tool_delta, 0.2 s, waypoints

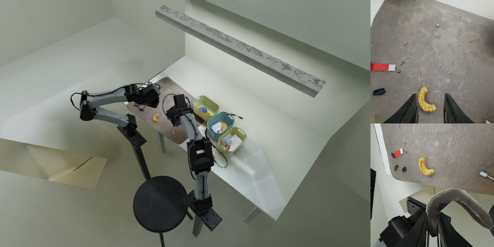R -82 1032 754, -41 78 47, 54 63 -56, 13. L -178 1034 875, 29 76 58, 92 -4 -40, 29. Camera 1207, 0 82 57, 100 0 0

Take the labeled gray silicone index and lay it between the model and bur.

R489482578461517435496 L527426519490456535501
